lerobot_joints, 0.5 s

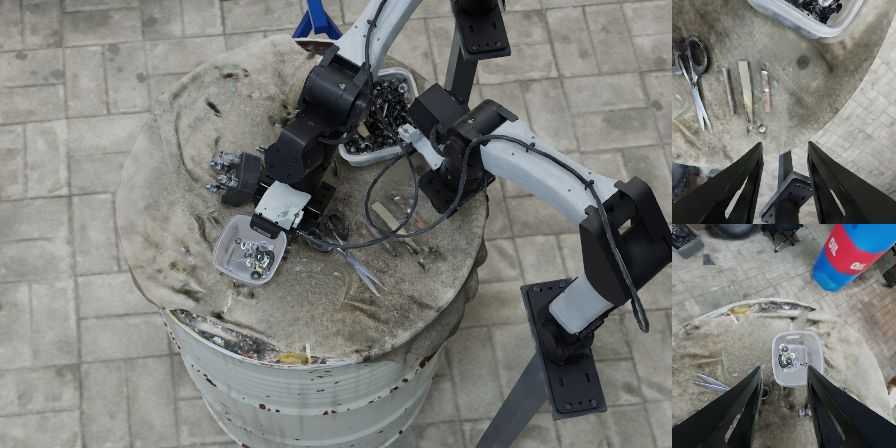R joints 48 129 120 -45 3 -12, 399 110 148, 44 39 -81, 81 -55 17, 48. L joints -59 84 62 -62 1 1, 137 81 104, 4 -9 -100, -86 -51 1, 48. Camera 409 686 1533, -6 -38 -92, -99 16 0
{"right_j1.pos": 47.5, "right_j2.pos": 129.2, "right_j3.pos": 120.2, "right_j4.pos": -45.2, "right_j5.pos": 3.3, "right_j6.pos": -12.5, "right_grip.pos": 49, "left_j1.pos": -59.1, "left_j2.pos": 84.3, "left_j3.pos": 62.2, "left_j4.pos": -62.4, "left_j5.pos": 0.5, "left_j6.pos": 0.5, "left_grip.pos": 49}

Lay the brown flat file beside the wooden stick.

{"right_j1.pos": 47.4, "right_j2.pos": 130.6, "right_j3.pos": 121.0, "right_j4.pos": -46.4, "right_j5.pos": 3.5, "right_j6.pos": -12.9, "right_grip.pos": 50, "left_j1.pos": -59.4, "left_j2.pos": 83.9, "left_j3.pos": 60.7, "left_j4.pos": -62.6, "left_j5.pos": 0.3, "left_j6.pos": 0.4, "left_grip.pos": 50}
